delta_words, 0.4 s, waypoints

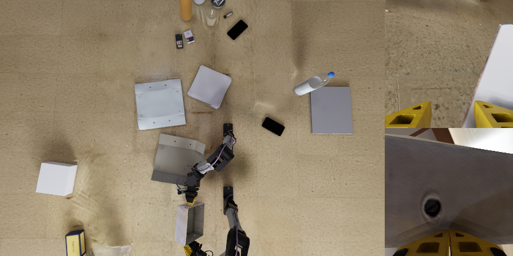R -8 1077 -397, -1 2 -100, 41 91 2, 0. L -39 1084 -653, -86 36 35, 20 -39 90, 35. Camera 1237, 0 100 8, 100 0 0

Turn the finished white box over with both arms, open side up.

R right 8 up 9 near 1 tipnear 1 ccw 1 L right 4 up 14 away 21 tipaway 4 cw 2 tipleft 2 open 1
